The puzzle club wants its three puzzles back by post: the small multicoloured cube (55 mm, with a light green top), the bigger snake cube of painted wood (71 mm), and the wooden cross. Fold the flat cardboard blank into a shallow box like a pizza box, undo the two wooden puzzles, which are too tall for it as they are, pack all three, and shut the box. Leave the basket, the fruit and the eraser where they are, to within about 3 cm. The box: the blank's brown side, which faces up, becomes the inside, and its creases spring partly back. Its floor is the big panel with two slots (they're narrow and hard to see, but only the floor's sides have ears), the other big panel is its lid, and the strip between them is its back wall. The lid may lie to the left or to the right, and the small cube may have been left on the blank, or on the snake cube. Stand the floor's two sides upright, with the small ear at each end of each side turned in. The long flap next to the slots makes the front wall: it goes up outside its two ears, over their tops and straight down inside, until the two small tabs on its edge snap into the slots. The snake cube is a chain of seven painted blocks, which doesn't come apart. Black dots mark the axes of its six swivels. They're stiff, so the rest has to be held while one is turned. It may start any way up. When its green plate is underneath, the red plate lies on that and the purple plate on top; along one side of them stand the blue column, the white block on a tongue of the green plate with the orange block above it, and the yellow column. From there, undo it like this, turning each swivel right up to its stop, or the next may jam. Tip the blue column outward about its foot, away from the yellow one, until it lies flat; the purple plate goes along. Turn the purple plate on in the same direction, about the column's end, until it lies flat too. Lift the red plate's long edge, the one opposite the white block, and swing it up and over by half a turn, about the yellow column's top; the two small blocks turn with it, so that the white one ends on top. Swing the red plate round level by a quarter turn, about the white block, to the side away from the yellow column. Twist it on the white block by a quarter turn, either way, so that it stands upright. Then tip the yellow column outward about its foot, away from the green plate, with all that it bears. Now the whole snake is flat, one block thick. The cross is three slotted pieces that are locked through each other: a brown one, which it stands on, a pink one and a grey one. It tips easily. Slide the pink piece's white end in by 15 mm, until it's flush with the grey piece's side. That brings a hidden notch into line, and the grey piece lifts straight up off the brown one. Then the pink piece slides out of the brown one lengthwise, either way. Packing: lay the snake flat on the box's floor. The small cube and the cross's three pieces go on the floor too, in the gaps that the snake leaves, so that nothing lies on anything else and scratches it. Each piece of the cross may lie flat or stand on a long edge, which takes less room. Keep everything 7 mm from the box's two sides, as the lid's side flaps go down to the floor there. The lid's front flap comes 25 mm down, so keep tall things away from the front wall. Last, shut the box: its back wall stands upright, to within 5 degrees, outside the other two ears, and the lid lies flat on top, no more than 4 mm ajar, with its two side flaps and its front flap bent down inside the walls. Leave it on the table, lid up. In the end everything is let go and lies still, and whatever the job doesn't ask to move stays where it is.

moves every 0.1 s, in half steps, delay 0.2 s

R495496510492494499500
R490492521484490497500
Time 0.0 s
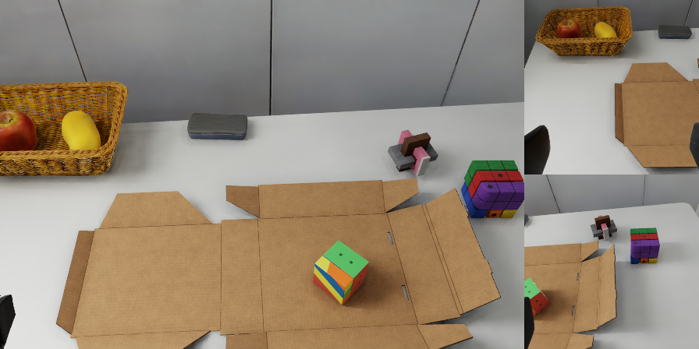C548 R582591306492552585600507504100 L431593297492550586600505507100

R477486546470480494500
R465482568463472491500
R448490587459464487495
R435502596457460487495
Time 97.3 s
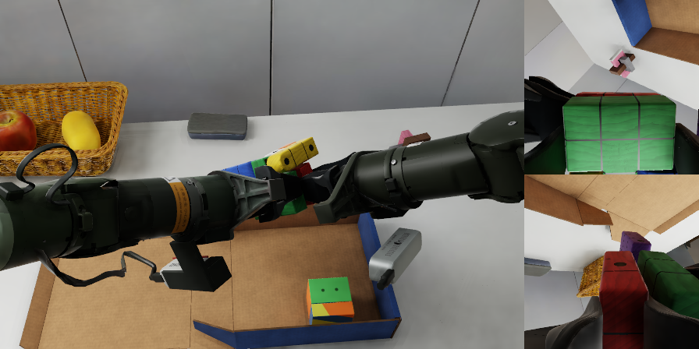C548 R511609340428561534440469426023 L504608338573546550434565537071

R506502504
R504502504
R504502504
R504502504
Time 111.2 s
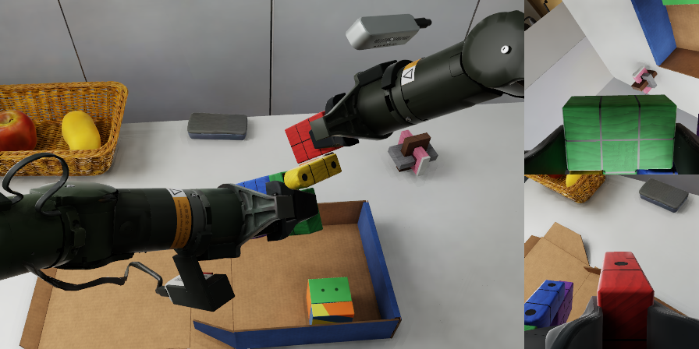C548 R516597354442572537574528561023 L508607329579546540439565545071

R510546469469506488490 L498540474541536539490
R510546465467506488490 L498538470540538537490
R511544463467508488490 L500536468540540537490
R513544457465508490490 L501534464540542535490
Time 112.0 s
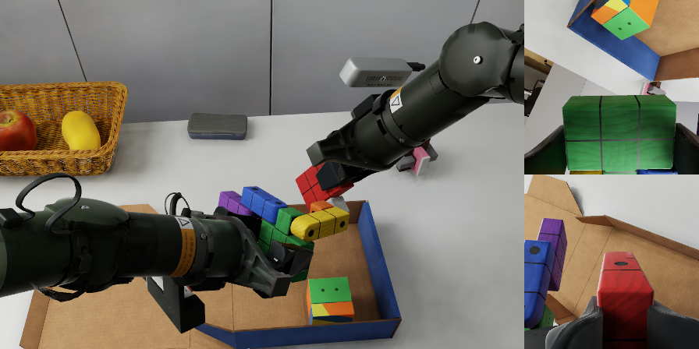C548 R519609345452586517581536547023 L506616322575557533444529577071

R510536441461510491490 L501520450538548527490
R508532438461510491490 L502516448540550525490
R508528438463510491490 L502512448541550523490
R506522446466508494490 L501508454539546521490
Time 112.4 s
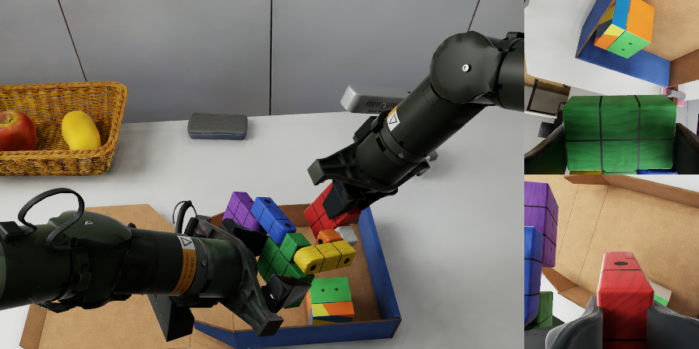C548 R521614338456590505584538539023 L506619318575560528454515588071

R503518454470508496490 L501506460535540518490
R500512470480504499490 L502504468527532514490
R499506482488504499490 L502504476521524510490
R497504490492502499490 L501504482518520507490
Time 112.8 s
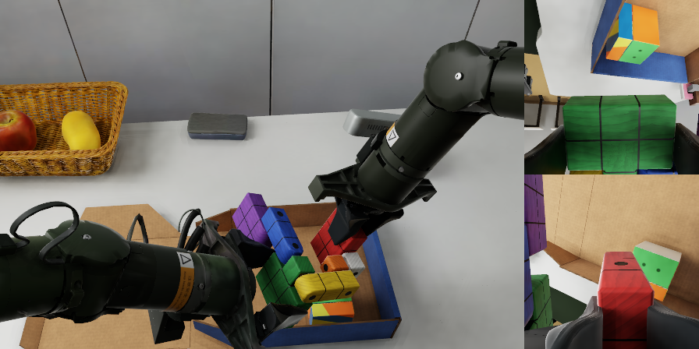C548 R522617331460591493586540530023 L505620313574562524468502595071

R497502492494502502490 L501504482516518507490
R497502492494502502490 L503504482516518507490
R498502494494502500490 L503504482516518507490
R498502494 L503504484514518507490
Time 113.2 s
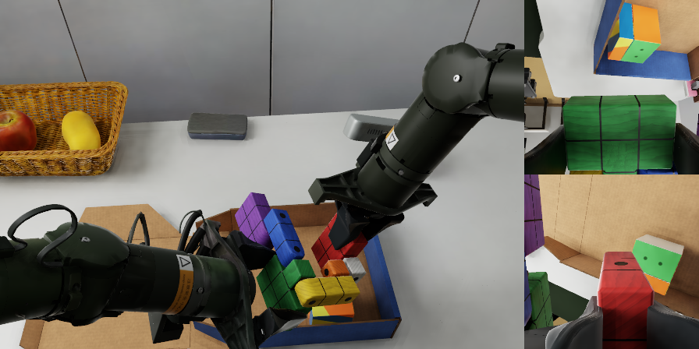C548 R522618330460591491587541529023 L505620312575562524470500595071

R498502496 L501502488514516507490
L501502490514514507490
L503500492512512505490
L503500492508512505490
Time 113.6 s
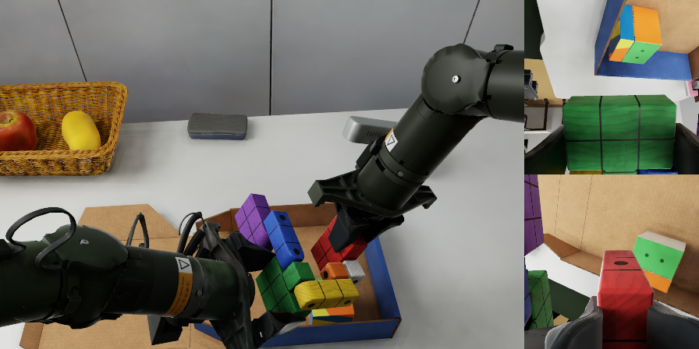C548 R522618329460591490587541528023 L505621312574563524471498596071

R498498504 L504500494506508502490
R498498506 L504498494502506500490
R497496508 L504498496
R497496508 L504498496
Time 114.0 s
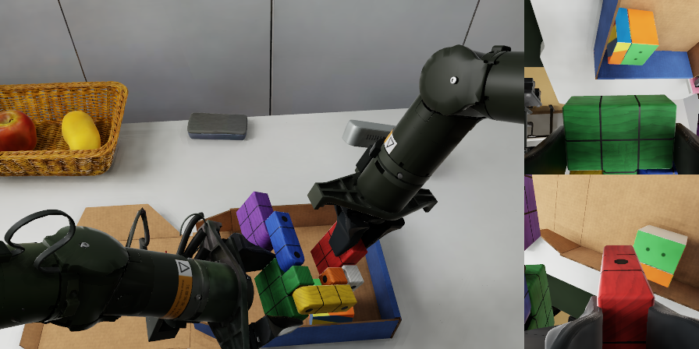C548 R522618328461591488587541527023 L505621312573564524475492596071

R497496508 L504498496
R497496508 L504498496
R497496508 L504498496
R497496508 L504498496
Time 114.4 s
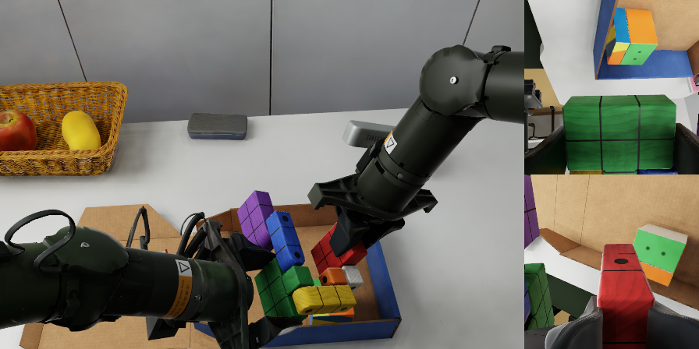C548 R522618328461591488587541527023 L505621312574563524475492597071

R497498508 L504498496
R497498508 L502498496
R498498506 L502500496
R498498506 L502500496
R498498506
R498492504502502504490 L496504494
R498488502502502506490 L494504494496498500490
R496480500499502508490 L487510489494496502490
R494472498499504510490 L481514487492494501490
R492466497499506512490 L477522484492494503490
R492460497499506512490 L475530486492494505490
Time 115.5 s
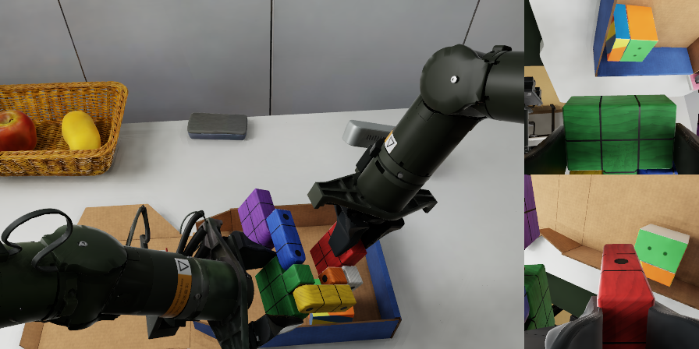C548 R522618327460591487586543527023 L505620312574563524475492597071

R488456499501508514490 L471538488489492507490
R484452497501510514490 L469544488489492509490
R480448497501510516490 L467550488489492513490
R474444496503510516490 L467556488487492515490
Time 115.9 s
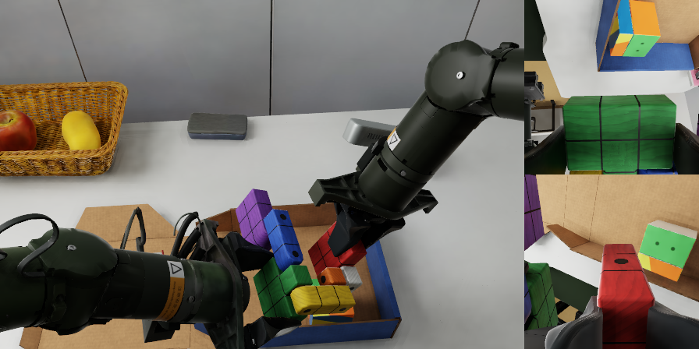C548 R521616326458589486585545527023 L504618311575561524475492597071

R468438494503510518490 L469558490485490513490
R460434493503510520490 L468558492485490515490
R453430491504510522490 L472556492487490513490
R447428490504510524490 L478550494485490513490
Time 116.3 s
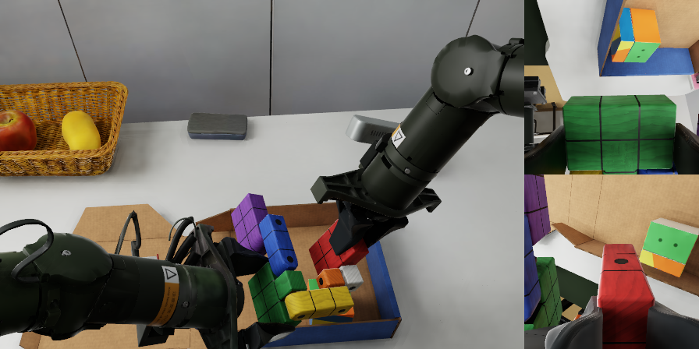C548 R521613325457589486585545526023 L502621309574563524476492597071

R441426488504510524490 L484546497487492511490
R437428488502510524490 L492538499487492509490
R439434490500512524490 L498526502490494505490
R444444492500514522490 L504514502492494501490
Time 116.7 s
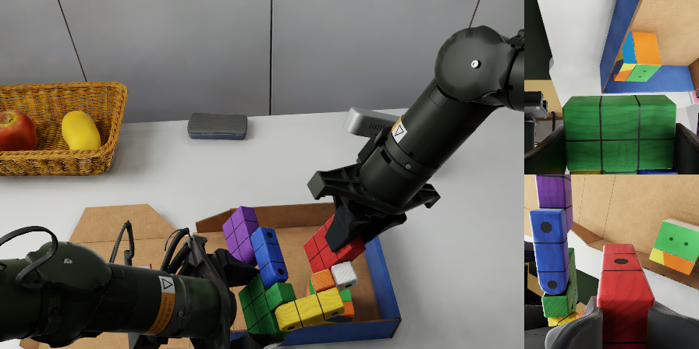C548 R519609324455588488584547529023 L500625309571567523476493597071

R456456499499516520490 L506504504492492499490
R466466506499516516490 L506500504492490497490
R475474512501516514490 L506498504490488495490
R481478515501516512490 L506496506490488495490
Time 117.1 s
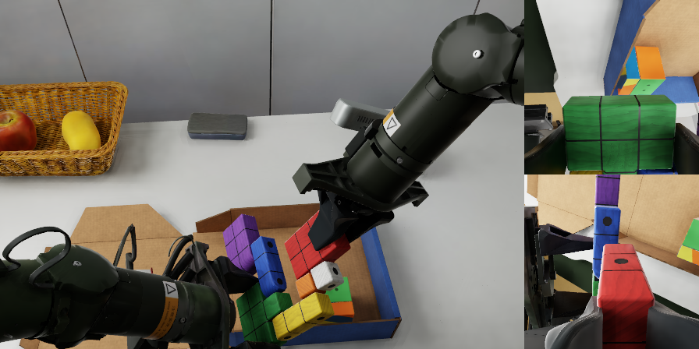C548 R514604321450586487581551529023 L499628308569570521478492597071

R483480517501516510490 L506496506490488495490
R483482517503514510490 L504496506490488495490
R485484517503512508490 L502496506492488495490
R485484515503512508490 L502498506494490498490
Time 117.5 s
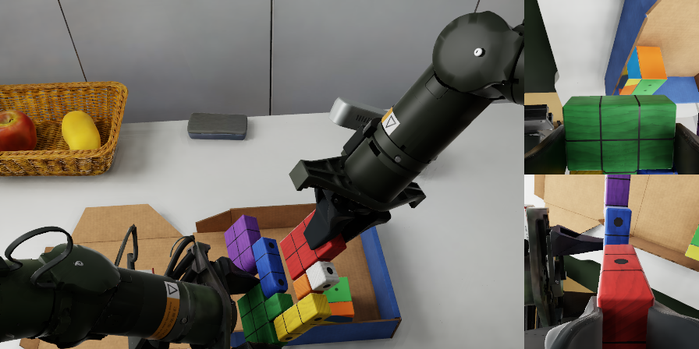C548 R513603321449585487580553527023 L499628308569570520478493597071

R487486513501512508490 L502498506496492498490
R487486513501512508490 L499498508496492498490
R487486511501510508490 L499498508496492498490
R487486511501510508490 L499498508496494498490
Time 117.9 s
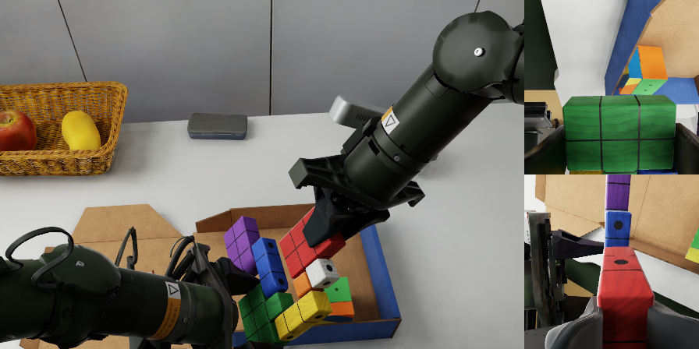C548 R512603321448585488580553527023 L500628308569570520476495597071

R487486511501510508490 L499498508498494498490
R487486511501510508490 L500498506498494500490
R489486509500510506490 L500498506
R489486509500510506490 L500498506
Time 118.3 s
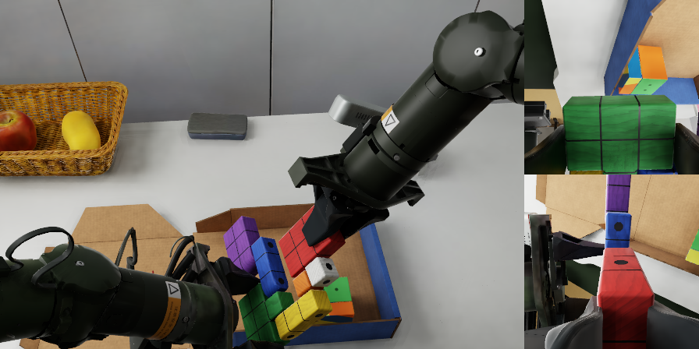C548 R512603322448585488580553527023 L500628308569569521476495597071

R487486509500510506490 L497500508
R487486507500510506490 L497500508
R489488507500510506490 L497500508
R489488507500510506490 L497500508
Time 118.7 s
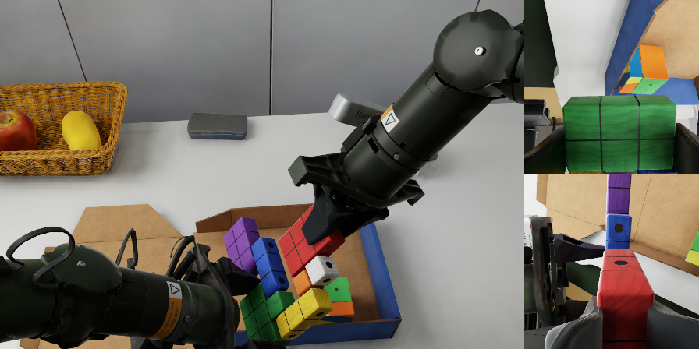C548 R512603322448584489580553527023 L500628308569569520475496597071

R489488507502508506490 L497500508
R489488507500508506490 L497500508
R489488507500508506490 L498500506
R490488505500508506490 L498500506
R490488505500508506490 L498500506
R490488505500508506490 L498500506
R490488505500508506490 L498500506
R490488505500508506490 L498500504
R490488505500508506490 L498500504
R490488505500508506490 L498500504
